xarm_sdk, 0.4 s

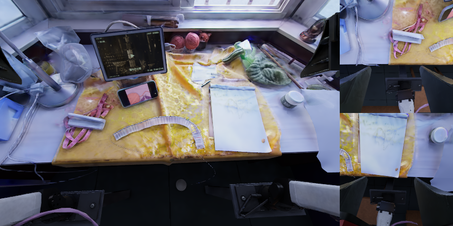R 275 -368 300, 48 2 -88, 1 -100 -2, 87. L 276 375 299, 47 0 -88, -1 -100 -1, 87. Camera 55 4 547, 44 -3 -90, -4 -100 2
right.set_servo_cartesian([275.4, -368.4, 300.3, -178.9, -28.7, 0.2])
right.set_gripper_position(850)
left.set_servo_cartesian([276.0, 375.1, 299.3, -179.5, -27.8, -0.6])
left.set_gripper_position(850)

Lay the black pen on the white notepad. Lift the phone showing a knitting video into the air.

right.set_servo_cartesian([300.3, -351.4, 269.1, -177.9, -26.0, -6.3])
left.set_servo_cartesian([287.1, 351.2, 261.2, -184.5, -34.5, -5.5])
